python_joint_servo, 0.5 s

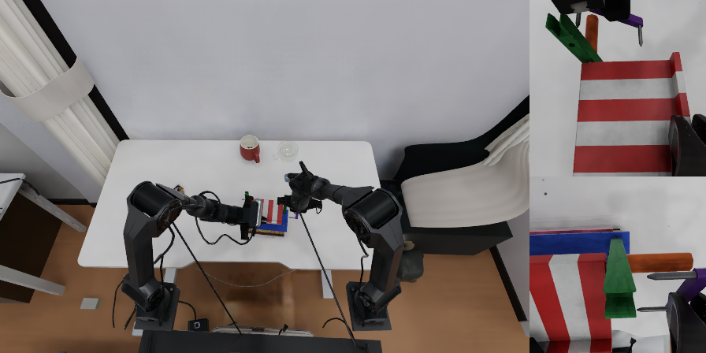R joints 33 110 -62 -7 42 46, 294 -122 169, 9 -2 -100, -10 -99 1, 8. L joints -31 116 -42 66 -34 -3, 257 -1 156, 12 -72 -69, -96 9 -26, 5. Camera -135 -16 1090, 52 1 -85, 1 -100 -1
right.servo_j([0.583, 1.916, -1.075, -0.123, 0.737, 0.806])
right.gripper.move(0.008)
left.servo_j([-0.542, 2.016, -0.738, 1.146, -0.597, -0.051])
left.gripper.move(0.005)

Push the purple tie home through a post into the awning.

right.servo_j([0.597, 1.916, -1.095, -0.123, 0.753, 0.820])
right.gripper.move(0.000)
left.gripper.move(0.000)
